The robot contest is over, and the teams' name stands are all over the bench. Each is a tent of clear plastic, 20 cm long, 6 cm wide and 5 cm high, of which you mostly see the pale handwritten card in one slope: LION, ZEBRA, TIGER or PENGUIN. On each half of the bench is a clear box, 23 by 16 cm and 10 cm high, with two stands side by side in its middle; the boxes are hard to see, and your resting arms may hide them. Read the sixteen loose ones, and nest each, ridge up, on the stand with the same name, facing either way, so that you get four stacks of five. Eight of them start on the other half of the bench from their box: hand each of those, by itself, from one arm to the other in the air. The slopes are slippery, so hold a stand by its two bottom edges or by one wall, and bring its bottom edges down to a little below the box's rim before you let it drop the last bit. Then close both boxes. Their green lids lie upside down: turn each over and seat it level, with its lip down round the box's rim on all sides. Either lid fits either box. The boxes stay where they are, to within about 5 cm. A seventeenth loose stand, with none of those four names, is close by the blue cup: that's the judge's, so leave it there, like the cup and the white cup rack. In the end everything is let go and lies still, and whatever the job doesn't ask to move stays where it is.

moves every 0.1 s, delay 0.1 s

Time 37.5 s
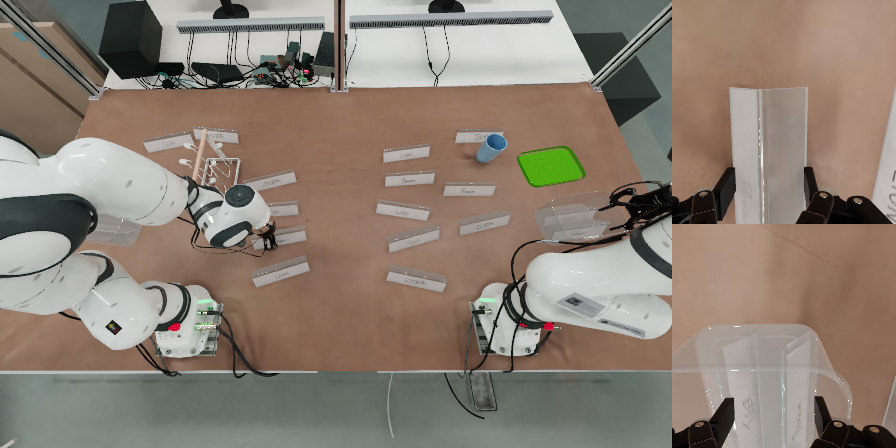C569 R732715336471596495516500401070e665578300 L438735322500600500480500598061e394571284

L501500501500501500460
L501501502
L501501502
L501501502
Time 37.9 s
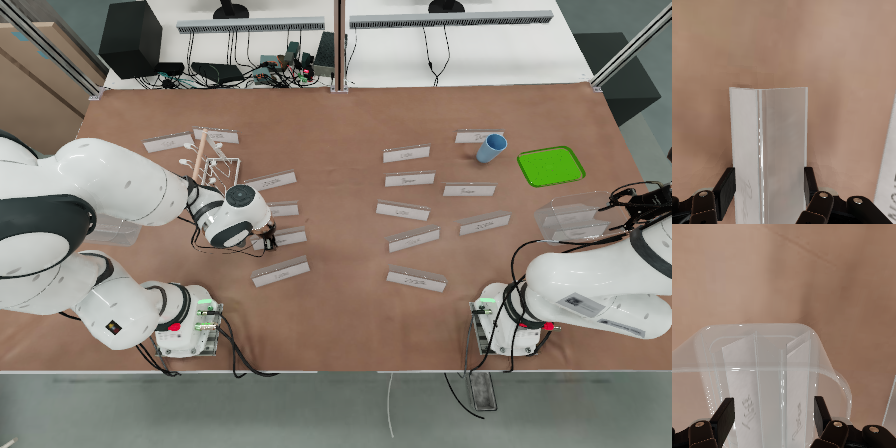C569 R731715336471596495516500401069e665578300 L438735322500600500481500598061e394571284

L501501502
L501501502
L500501502
hold
R500485500
R500470500
R499457501
